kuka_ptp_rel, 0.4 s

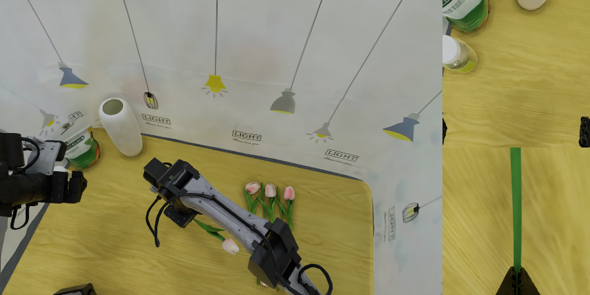R joints 56 139 135 -87 0 0, 253 77 94, -2 -2 -100, 83 -56 0, 3. L joints 15 69 82 -76 7 12, 257 359 270, 46 0 -89, 1 -100 0, 94. Camera 25 -14 895, 50 1 -87, 7 -100 2

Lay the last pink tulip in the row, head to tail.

R: PTP_REL {A1 -1.71, A2 -6.89, A3 -12.52, A4 5.44, A5 -0.24, A6 10.25}
R: GRIP(0.0)
